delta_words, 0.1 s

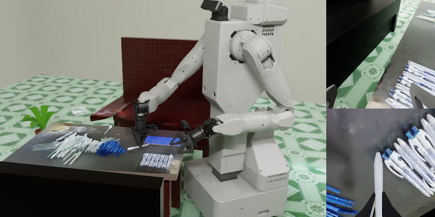R -126 819 1670, -4 99 -11, 57 -7 -82, 8. L 60 749 1496, -86 40 -32, -35 1 94, 89. Camera 880, 0 34 94, 100 0 0

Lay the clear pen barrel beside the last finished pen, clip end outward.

R left 2 up 3 near 20 tipaway 1 ccw 12 tipleft 2 close 8 L right 0
